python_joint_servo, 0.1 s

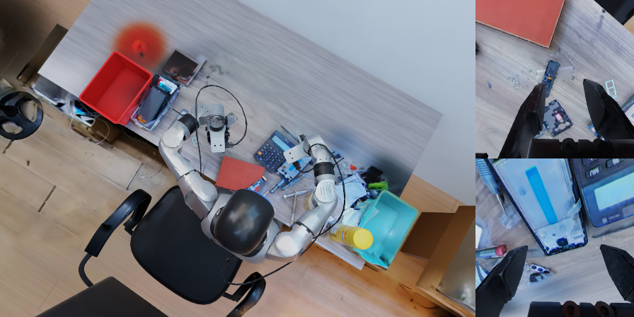R joints -84 -26 86 48 -5 -22 70, 342 -79 48, 2 -4 -100, 58 81 -2, 82. L joints -59 77 -68 16 -9 -48 -85, 203 219 65, -31 -17 -94, -57 82 4, 40. Camera 40 35 1218, 13 8 -99, 52 -86 0
right.servo_j([-1.461, -0.449, 1.507, 0.834, -0.085, -0.379, 1.215])
right.gripper.move(0.082)
left.servo_j([-1.035, 1.336, -1.192, 0.285, -0.156, -0.838, -1.488])
left.gripper.move(0.040)

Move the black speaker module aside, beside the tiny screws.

right.servo_j([-1.490, -0.457, 1.520, 0.837, -0.130, -0.433, 1.183])
left.servo_j([-1.059, 1.322, -1.179, 0.268, -0.091, -0.864, -1.470])
